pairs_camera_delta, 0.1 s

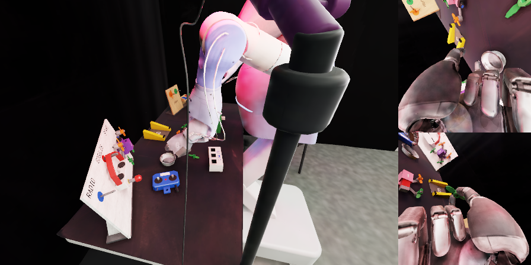R -48 -233 1085, -55 45 -70, 17 -77 -62, 13, tips -47 -78 196, -45 -99 196, -28 -75 101, -8 -76 93, 11 -84 84. L -114 55 835, -16 14 98, -58 79 -21, 40, tips -50 71 196, -49 121 196, -28 79 96, -7 80 91, 13 87 82. Camera 597, 0 -83 -55

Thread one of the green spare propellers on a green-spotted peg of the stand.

R: position x=-3 y=-5 z=+6 rotation rx=-2.4 ry=+4.4 rz=-0.6 grip=-7 thumb thumb_x=+0 thumb_y=+1 thumb_z=+0 index index_x=+0 index_y=+0 index_z=+0 | L: position x=+4 y=-2 z=+4 rotation rx=-1.0 ry=+1.4 rz=+2.0 grip=-1
